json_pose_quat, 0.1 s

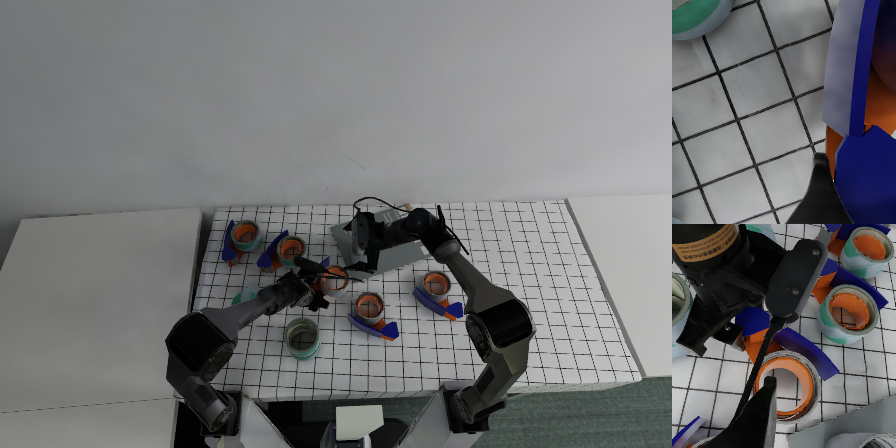R 349 -18 225, 13 71 -69, 98 0 19, 97. L 281 93 64, 28 -10 -96, -41 -91 -2, 42. Camera -95 20 1066, 52 -1 -85, -1 -100 0
{"right": {"position": [0.349, -0.018, 0.225], "rotation": [0.210, -0.622, -0.677, -0.334], "gripper": 0.097}, "left": {"position": [0.281, 0.093, 0.064], "rotation": [0.020, 0.967, -0.208, 0.147], "gripper": 0.042}}

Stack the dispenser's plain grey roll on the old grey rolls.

{"right": {"position": [0.331, 0.006, 0.211], "rotation": [0.217, -0.628, -0.674, -0.323], "gripper": 0.098}, "left": {"position": [0.291, 0.109, 0.121], "rotation": [0.043, 0.948, -0.230, 0.215], "gripper": 0.000}}
